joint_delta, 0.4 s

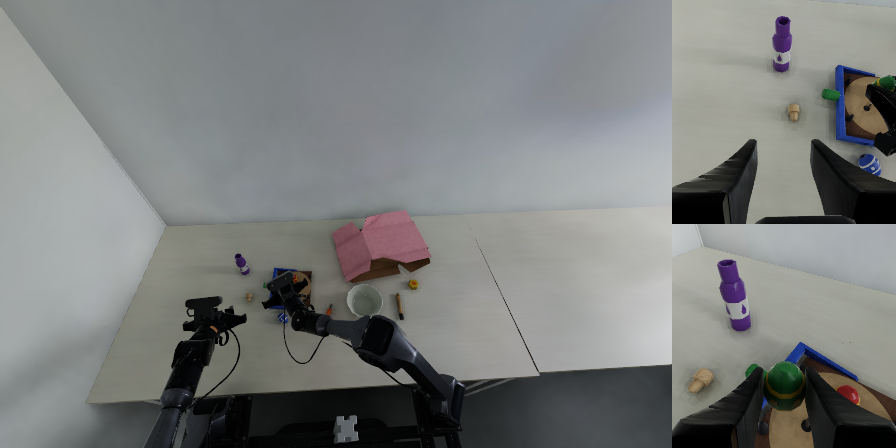R joints 64 133 -88 67 -29 -50, 381 184 104, 77 48 -43, 52 -85 -1, 30. L joints 1 48 -26 6 26 -8, 248 325 190, 70 7 -71, 10 -100 0, 40. Camera -76 10 987, 64 -4 -77, -4 -100 2

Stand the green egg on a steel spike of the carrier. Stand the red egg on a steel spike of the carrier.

R500537491519460514495 L500500500500500500499
